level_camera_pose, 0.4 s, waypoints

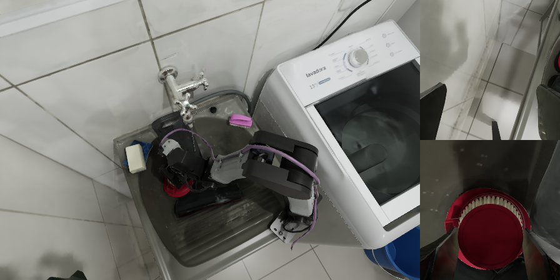R -120 810 219, -63 70 32, 56 13 82, 59. L -265 464 -97, -60 54 59, 70 0 72, 87. Camera 781, 0 92 39, 100 0 0
R470702305437570532556513582059 L434616226440554559570500572087

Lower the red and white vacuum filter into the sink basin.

R472708304438572532557512581018
